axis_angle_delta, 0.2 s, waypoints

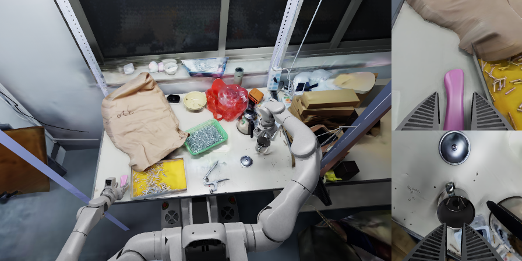R 617 -426 148, 14 -19 -97, 81 58 0, 25. L 431 455 23, 64 -6 -77, -10 -100 0, 56. Camera -136 13 1378, 56 -1 -83, -7 -100 -3

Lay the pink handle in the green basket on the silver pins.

right position: 0.0 -0.1 0.0; rotation: -0.13 0.00 -0.99 0.7; gripper: 2.4
left position: 0.1 0.1 0.0; rotation: 0.73 -0.52 0.45 0.4; gripper: 5.9
